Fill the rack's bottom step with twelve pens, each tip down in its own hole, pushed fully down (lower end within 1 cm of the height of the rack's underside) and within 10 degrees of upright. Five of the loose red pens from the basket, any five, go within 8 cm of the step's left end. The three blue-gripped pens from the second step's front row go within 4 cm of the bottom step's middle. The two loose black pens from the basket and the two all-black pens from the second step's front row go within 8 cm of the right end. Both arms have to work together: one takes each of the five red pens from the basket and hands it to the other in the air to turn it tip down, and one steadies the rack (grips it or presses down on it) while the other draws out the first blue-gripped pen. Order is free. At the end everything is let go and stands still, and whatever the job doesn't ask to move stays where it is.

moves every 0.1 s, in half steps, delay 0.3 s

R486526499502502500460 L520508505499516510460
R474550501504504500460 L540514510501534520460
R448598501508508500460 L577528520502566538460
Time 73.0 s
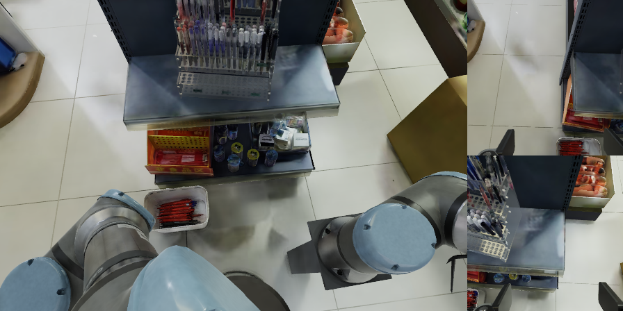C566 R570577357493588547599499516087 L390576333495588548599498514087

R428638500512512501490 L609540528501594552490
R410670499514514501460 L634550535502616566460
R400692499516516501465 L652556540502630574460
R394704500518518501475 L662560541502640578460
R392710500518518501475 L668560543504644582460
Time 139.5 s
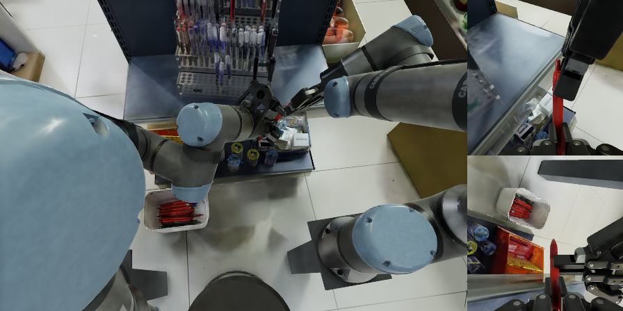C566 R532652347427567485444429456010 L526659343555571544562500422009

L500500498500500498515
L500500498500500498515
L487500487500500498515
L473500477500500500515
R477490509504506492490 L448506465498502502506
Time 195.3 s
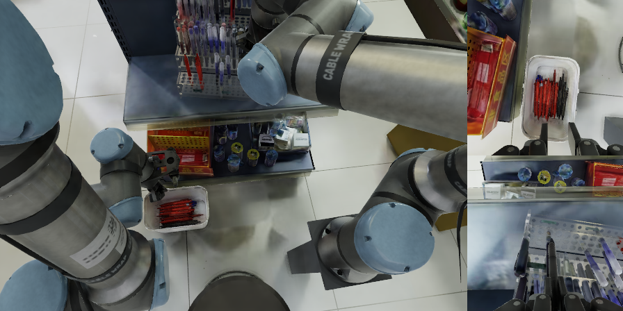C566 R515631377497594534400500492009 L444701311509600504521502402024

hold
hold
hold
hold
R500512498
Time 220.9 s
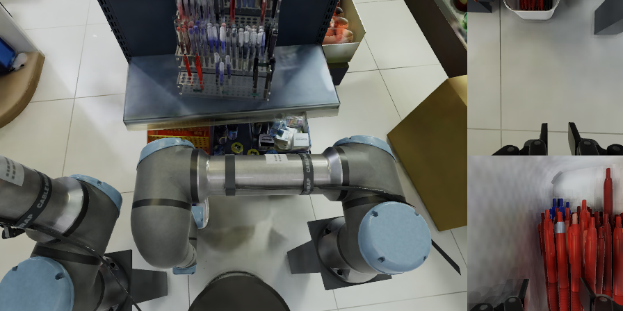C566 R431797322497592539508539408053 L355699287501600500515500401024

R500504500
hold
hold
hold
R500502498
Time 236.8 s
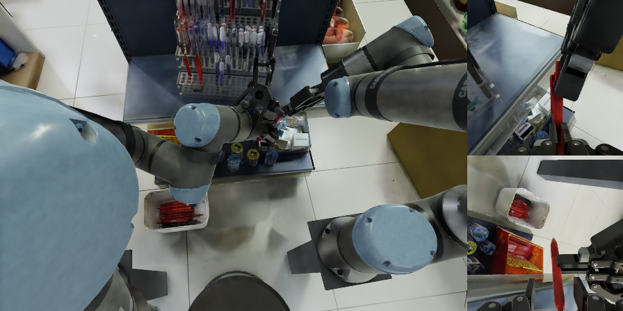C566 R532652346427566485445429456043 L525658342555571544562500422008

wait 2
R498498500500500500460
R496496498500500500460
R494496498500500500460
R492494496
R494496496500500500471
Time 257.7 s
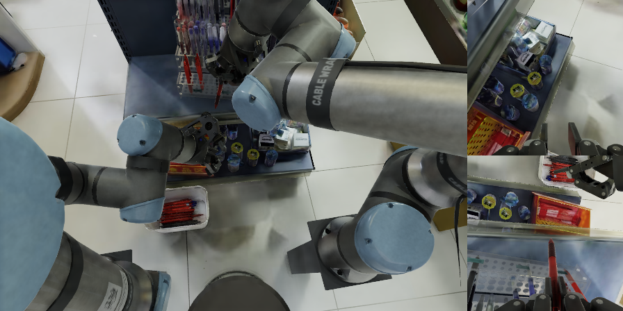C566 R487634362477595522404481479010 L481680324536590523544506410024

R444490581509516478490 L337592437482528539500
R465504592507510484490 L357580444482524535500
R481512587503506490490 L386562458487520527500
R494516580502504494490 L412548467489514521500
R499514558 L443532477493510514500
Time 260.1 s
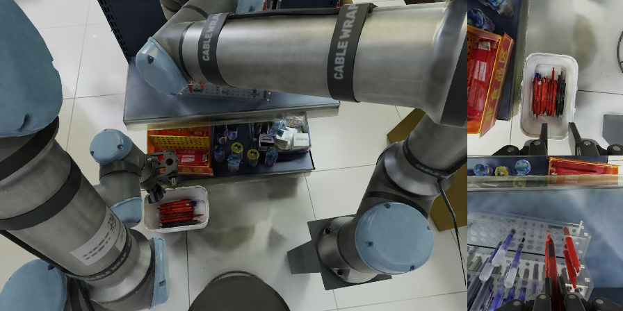C566 R473636382498595531400500492010 L443701310509600504521502402024

R500556496
R500548496
R500544498
R500532498
R500522498
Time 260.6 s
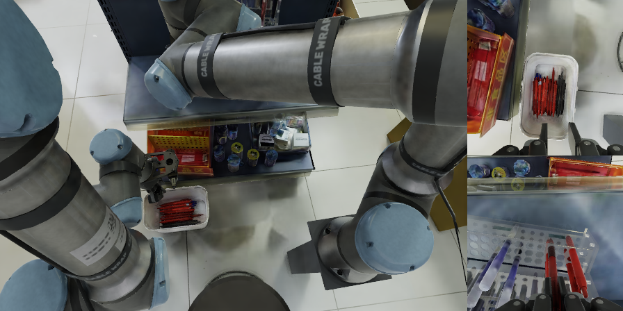C566 R473646382498595531400500492010 L443701310509600504521502402024

R502514498
R502508496
R502504496
hold
hold
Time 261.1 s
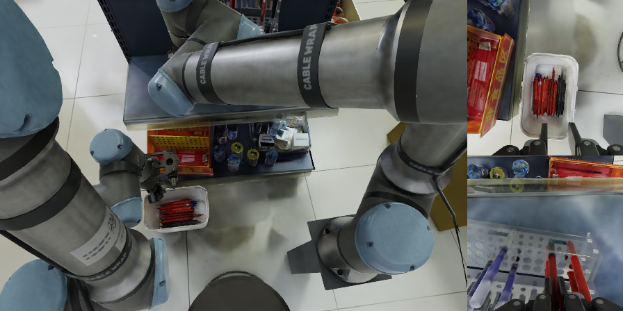C566 R473650382498595531400500492010 L443701310509600504521502402024

hold
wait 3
R498496500500500500514
R498494502500500500508
R498476498500500500508
R496460494500500500508
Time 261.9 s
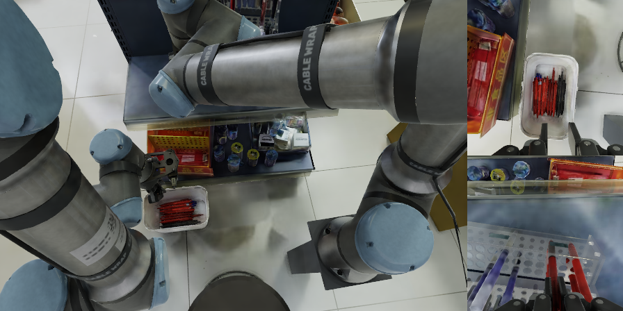C566 R473651381498595530400501492010 L443701310509600504521502402024

R499440488
R501428484
R513430481504496500500
R527436477508494502500
R553450475514490503500
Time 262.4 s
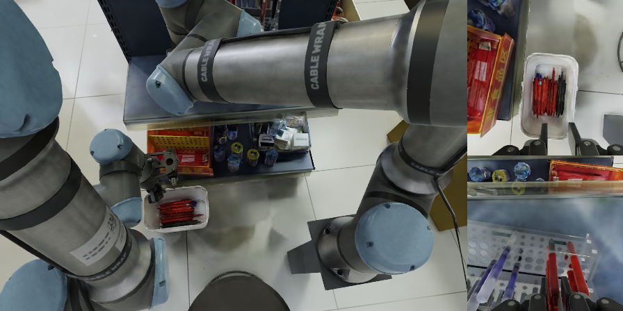C566 R473646381498595530400501492017 L443701310509600504521502402024

R576464472518486503500
R612470464526480505500
R641472455532476508500
R663472451538472508500
R677472445542470510500
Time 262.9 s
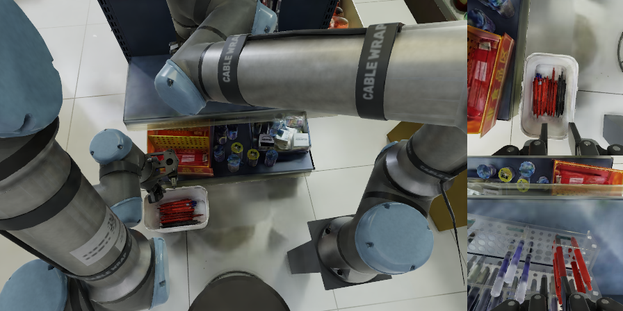C566 R479637377496594534401500488017 L443701310509600504521502402024

R669476449540472510500
R657478452536474508500
R626484463530480506500
R602488471524484505500
R567494482516490503500
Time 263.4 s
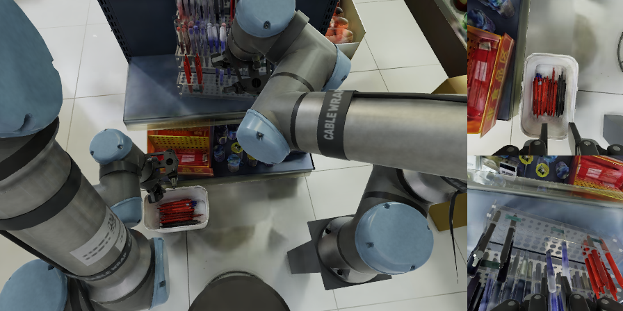C566 R502633369486586549403499474017 L443701310509600504521502402024

R543496490510494503500
R522498495506496500500
R512500499
R506500500
R504500502
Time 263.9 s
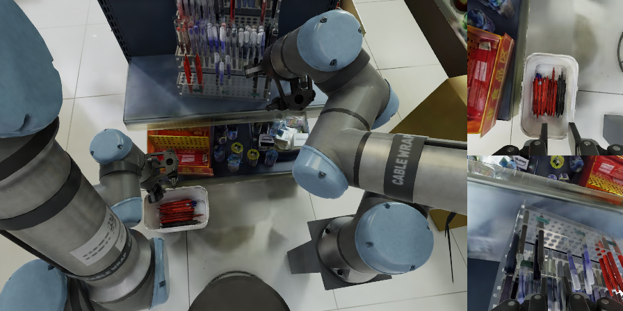C566 R516631365479579557406500467017 L443701310509600504521502402024

hold
hold
hold
hold
hold
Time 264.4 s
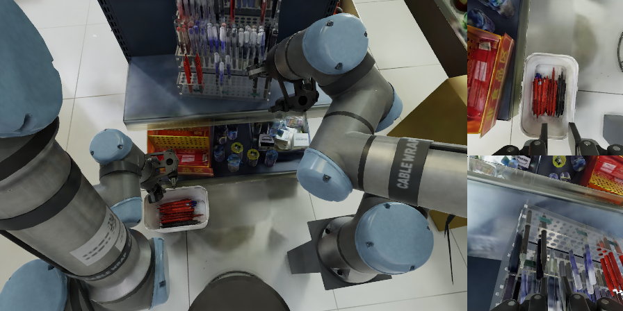C566 R517631365479579558406500466017 L443701310509600504521502402024

hold
hold
hold
hold
hold
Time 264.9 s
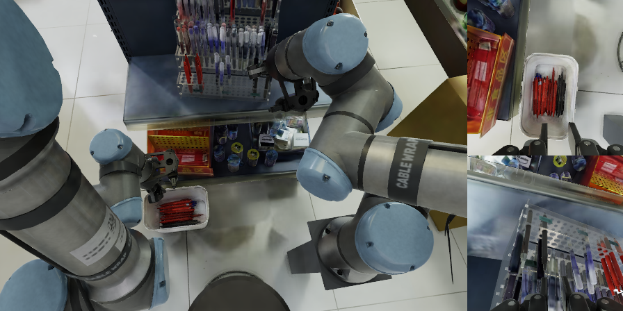C566 R517631365479579558406500466017 L443701310509600504521502402024

hold
hold
hold
hold
hold
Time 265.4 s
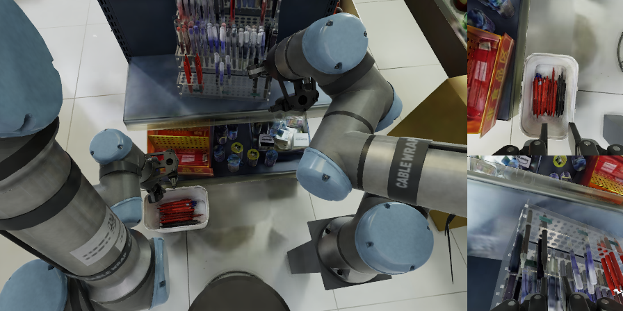C566 R517631365479579558406500466017 L443701310509600504521502402024

done
